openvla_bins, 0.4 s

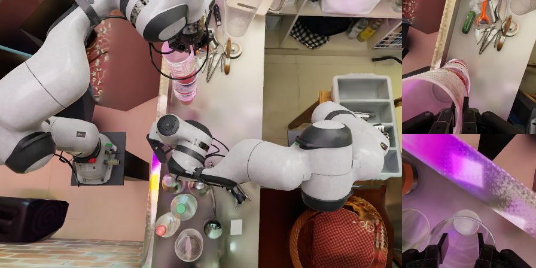R -91 45 1200, 1 21 98, -50 -84 18, 44. L -28 -256 896, 2 19 98, 98 -20 2, 11. Camera 1264, -1 -20 -98

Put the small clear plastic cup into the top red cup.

128 128 128 128 128 128 128 129 127 126 128 129 128 1
